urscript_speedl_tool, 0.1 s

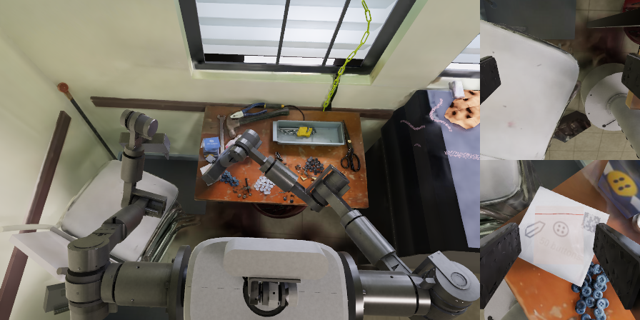R -121 1156 438, -37 91 16, 59 10 80, 55. L -353 1103 481, 0 100 2, 100 0 -3, 94. Camera 1251, 0 92 39, 100 0 0

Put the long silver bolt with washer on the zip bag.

speedl(in_tool([0.019, -0.003, -0.044, 0.00, 0.00, 0.00]), a=5) # right
rq_move(108) # right
speedl(in_tool([0.000, 0.000, 0.000, 0.00, 0.00, 0.00]), a=5) # left
rq_move(0) # left
